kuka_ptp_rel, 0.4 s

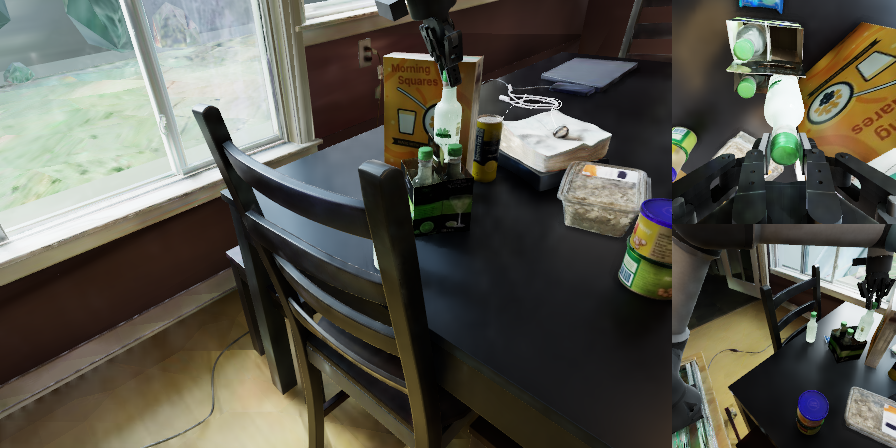R joints -194 -56 62 -95 -108 -87, 717 -123 281, -9 -30 -95, 96 -29 0, 24. Camera 96 396 482, 77 -34 -53, -45 -89 -8

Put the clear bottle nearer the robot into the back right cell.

PTP_REL {A1 0.02, A2 2.10, A3 6.99, A4 -9.07, A5 0.00, A6 0.02}
GRIP(0.0)
